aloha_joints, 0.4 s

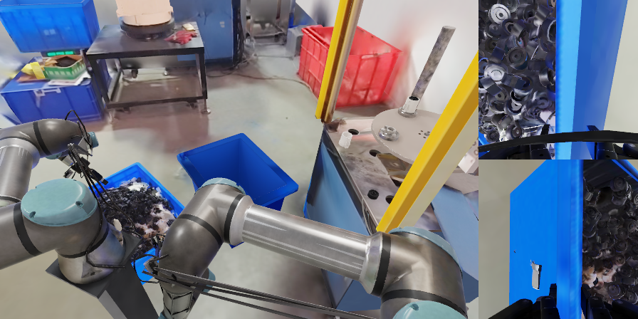R joints -2 -186 -72 31 75 106, 232 405 215, 29 65 -71, 29 64 71, 30. L joints 141 7 32 -98 -121 74, 443 880 219, 12 -66 -74, 30 74 -60, 44. Camera -193 -134 1236, 69 29 -66, 38 -92 0
[2.455, 0.116, 0.556, -1.718, -2.110, 1.296, 0.51, -0.043, -3.247, -1.259, 0.538, 1.308, 1.851, 0.34]

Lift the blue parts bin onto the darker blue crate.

[2.464, 0.109, 0.587, -1.752, -2.141, 1.298, 0.40, -0.043, -3.247, -1.259, 0.538, 1.308, 1.851, 0.00]
